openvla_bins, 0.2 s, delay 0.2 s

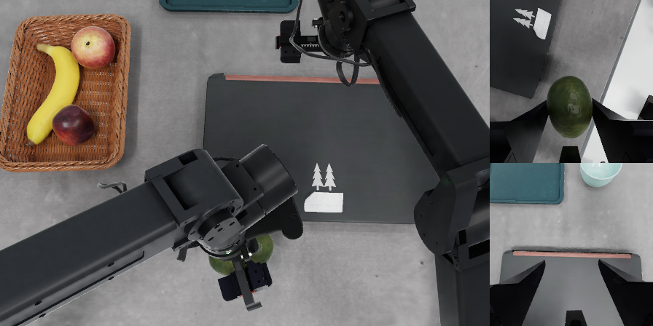R 129 -176 871, -2 -3 100, 100 -1 2, 84. L -5 119 735, 18 36 92, 29 87 -40, 58. Camera 848, 1 -42 -91

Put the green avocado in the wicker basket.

128 128 128 128 128 128 244 113 111 135 127 122 115 130
